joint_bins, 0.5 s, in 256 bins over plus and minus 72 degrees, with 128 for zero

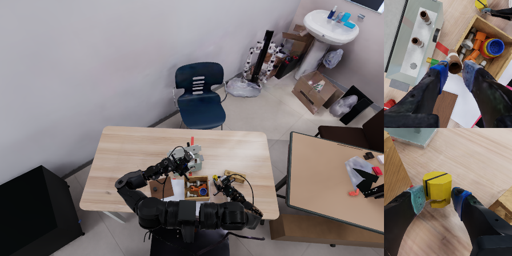R joints 10 38 -51 51 29 16 32, 298 -146 36, 72 57 -40, 62 -78 0, 29. L joints -54 -44 63 114 -65 7 66, 286 32 225, 30 -44 -84, -82 -58 1, 16. Camera -161 -4 1321, 54 1 -84, 4 -100 1

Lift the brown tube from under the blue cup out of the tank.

131 122 126 116 125 130 135 0 142 134 137 140 146 143 115 0
